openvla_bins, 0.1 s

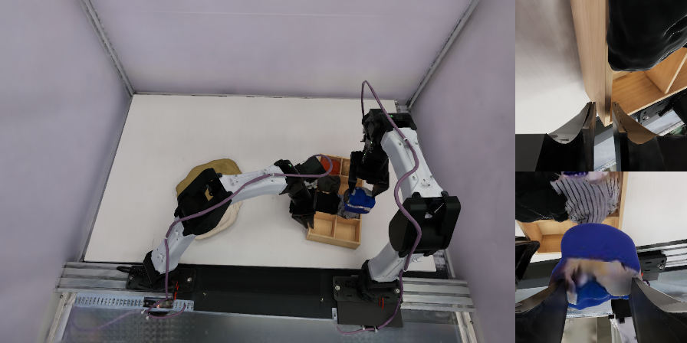R 301 60 887, 0 57 82, 97 19 -13, 51. L 165 158 971, 43 54 72, 88 -6 -47, 11. Camera 973, 0 -50 -87

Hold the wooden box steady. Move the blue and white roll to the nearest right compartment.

125 139 125 128 128 128 28 128 128 128 128 128 128 15
